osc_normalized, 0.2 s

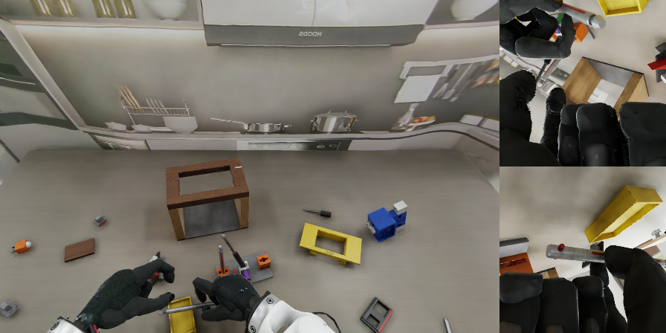R 331 98 56, -27 84 -48, -96 -27 7, 7, tips -11 -140 172, -14 -160 172, -15 -132 119, 0 -126 108, 13 -127 98. L 326 146 150, 17 -96 -23, 97 21 -16, 20, tips -8 140 187, -8 170 181, -9 142 118, 2 139 106, 16 129 87. Camera 96 -6 694, 72 1 -69, 3 -100 1

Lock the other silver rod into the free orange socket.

[0.014, -0.071, 0.010, 0.037, 0.002, -0.027, 1.00, 0.000, 0.000, 0.000, 0.000, 0.000, 0.000, 0.000, 0.000, 0.000, 0.000, 0.000, 0.000, 0.000, 0.000, 0.000, 0.026, -0.092, -0.003, -0.024, -0.034, -0.017, 0.56, 0.000, 0.000, 0.000, 0.000, 0.000, 0.000, 0.000, 0.000, 0.000, 0.000, 0.000, 0.000, 0.000, 0.000, 0.000]
